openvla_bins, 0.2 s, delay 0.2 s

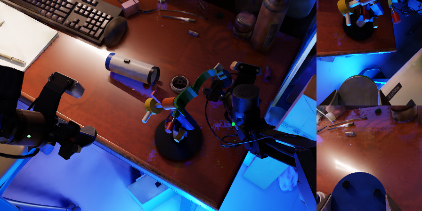R 185 -70 961, -13 -61 78, 94 17 29, 56. L -143 55 644, 61 15 78, 72 31 -62, 41. Camera 879, -3 -48 -88

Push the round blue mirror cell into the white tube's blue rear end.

127 146 116 123 109 136 45 128 128 128 129 128 128 0
